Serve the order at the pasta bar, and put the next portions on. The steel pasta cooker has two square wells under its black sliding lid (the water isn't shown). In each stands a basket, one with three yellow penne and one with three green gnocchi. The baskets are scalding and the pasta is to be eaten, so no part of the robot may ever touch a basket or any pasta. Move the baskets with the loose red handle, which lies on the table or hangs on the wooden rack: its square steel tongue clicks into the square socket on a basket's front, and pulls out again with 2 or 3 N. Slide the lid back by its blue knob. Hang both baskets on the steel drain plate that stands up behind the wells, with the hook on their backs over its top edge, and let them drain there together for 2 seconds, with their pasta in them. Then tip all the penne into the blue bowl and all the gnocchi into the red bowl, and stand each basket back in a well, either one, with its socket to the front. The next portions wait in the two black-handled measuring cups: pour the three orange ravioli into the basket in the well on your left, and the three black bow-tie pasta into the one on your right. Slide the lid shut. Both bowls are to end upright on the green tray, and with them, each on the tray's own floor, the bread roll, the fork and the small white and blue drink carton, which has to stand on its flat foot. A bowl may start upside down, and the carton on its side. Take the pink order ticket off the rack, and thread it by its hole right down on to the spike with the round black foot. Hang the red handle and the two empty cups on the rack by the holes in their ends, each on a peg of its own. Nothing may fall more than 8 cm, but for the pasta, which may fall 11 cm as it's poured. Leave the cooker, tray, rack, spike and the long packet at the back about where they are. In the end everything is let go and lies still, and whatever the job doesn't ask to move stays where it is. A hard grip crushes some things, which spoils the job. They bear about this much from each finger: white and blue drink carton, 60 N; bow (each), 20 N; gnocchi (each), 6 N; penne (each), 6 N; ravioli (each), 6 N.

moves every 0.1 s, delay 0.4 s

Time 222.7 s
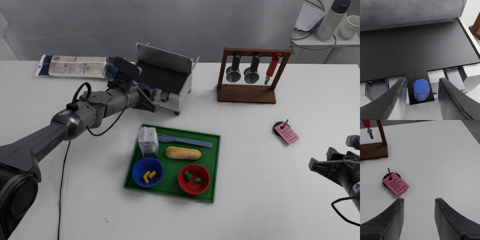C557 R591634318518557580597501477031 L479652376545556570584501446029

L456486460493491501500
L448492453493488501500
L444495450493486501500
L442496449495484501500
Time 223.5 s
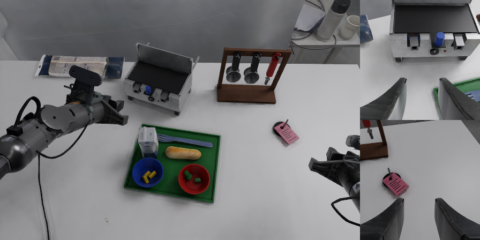C557 R591634318518557580597501477031 L455639351531563571592498461029

L442495452504479500500
L451496458505481500500
L459497465505484501500
L473498478504489501500
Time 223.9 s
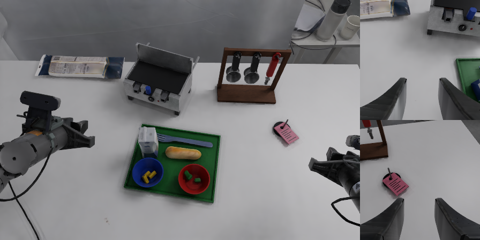C557 R591634318518557580597501477031 L436636334515563576598499482029

L483499488503493501500
L490499496502496500500
L494499499
L496500501
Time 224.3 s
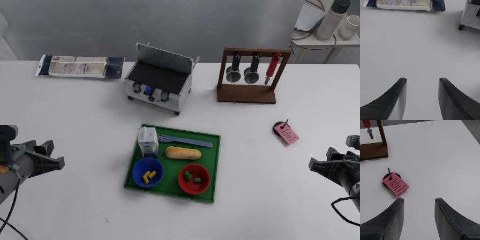C557 R591634318518557580597501477031 L422635320500559581600500500029

L497500501
L497500501
L497500501
L498500501
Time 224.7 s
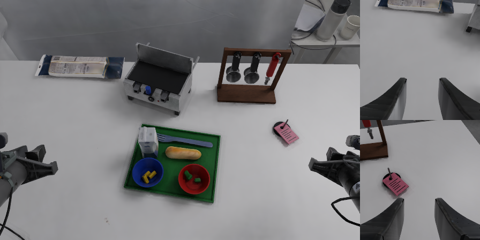C557 R591634318518557580597501477031 L421635319498558581600499503029

hold
hold
hold
hold
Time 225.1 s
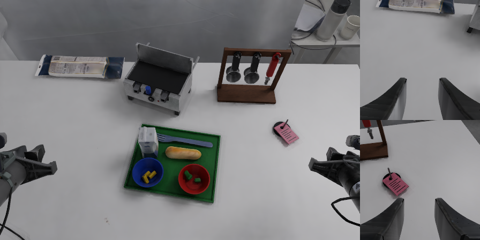C557 R591634318518557580597501477031 L420634319498558582600500503029

hold
hold
hold
hold
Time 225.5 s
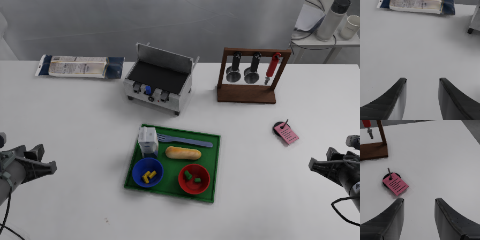C557 R591634318518557580597501477031 L420634319497557582600500503029

hold
hold
hold
hold
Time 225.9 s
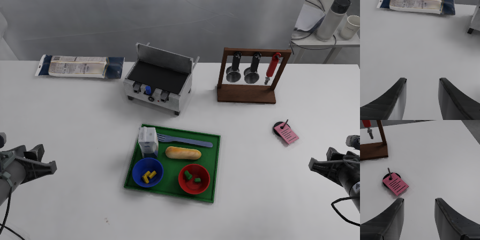C557 R591634318518557580597501477031 L420634319497557582600500503029

hold
hold
hold
hold
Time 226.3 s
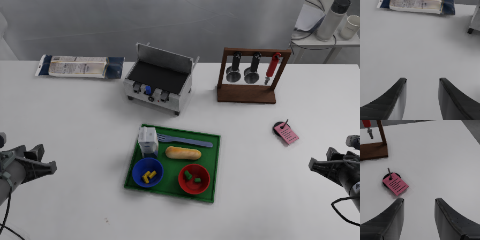C557 R591634318518557580597501477031 L420634319497557582600500503029

done
